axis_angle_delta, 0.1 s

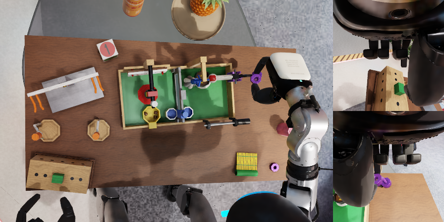R 377 -193 282, 2 0 -100, -99 11 -2, 25, tips -30 -75 204, -28 -117 214, -11 -72 124, 12 -75 124, 33 -86 130. L 68 334 306, 70 -10 -71, 15 99 0, 47, tips 3 71 202, 4 136 209, 10 76 122, 32 81 120, 54 87 122. Camera 314 189 1016, -4 -18 -98, 3 -98 18

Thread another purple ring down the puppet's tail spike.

right position: 1.6 -0.9 0.8; rotation: -0.33 -0.82 -0.47 3.0; gripper: 0.0; thumb: 0.0 0.0 0.0; ring: 0.0 0.0 0.0
left position: 0.0 0.0 0.0; rotation: 0.27 0.11 -0.96 0.1; gripper: 5.2; thumb: 0.0 0.0 0.0; index: 0.0 0.0 0.0
